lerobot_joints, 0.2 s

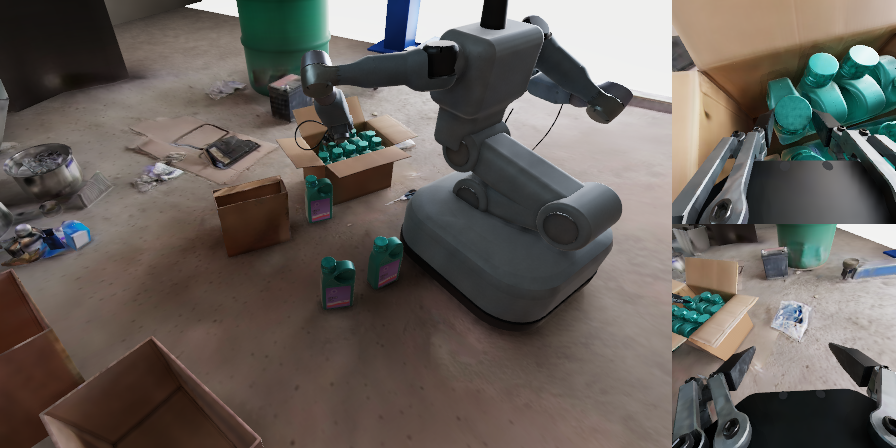R joints -122 70 70 135 27 -29 -29, 297 -337 361, 78 20 -59, 25 -97 -1, 101. L joints 160 31 -76 -100 -91 -6 -18, 518 228 219, 64 -30 -71, -42 -91 0, 48. Camera -709 1080 1105, 60 -43 -68, -58 -81 0
{"right_j1.pos": -121.7, "right_j2.pos": 69.5, "right_j3.pos": 70.1, "right_j4.pos": 134.9, "right_j5.pos": 27.5, "right_j6.pos": -29.0, "right_j7.pos": -29.4, "right_grip.pos": 100, "left_j1.pos": 159.8, "left_j2.pos": 31.2, "left_j3.pos": -76.0, "left_j4.pos": -100.4, "left_j5.pos": -90.5, "left_j6.pos": -6.3, "left_j7.pos": -17.8, "left_grip.pos": 47}

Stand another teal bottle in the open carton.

{"right_j1.pos": -121.7, "right_j2.pos": 69.5, "right_j3.pos": 70.1, "right_j4.pos": 134.9, "right_j5.pos": 27.5, "right_j6.pos": -29.0, "right_j7.pos": -29.4, "right_grip.pos": 100, "left_j1.pos": 159.7, "left_j2.pos": 31.1, "left_j3.pos": -76.0, "left_j4.pos": -100.4, "left_j5.pos": -90.5, "left_j6.pos": -6.3, "left_j7.pos": -17.7, "left_grip.pos": 10}
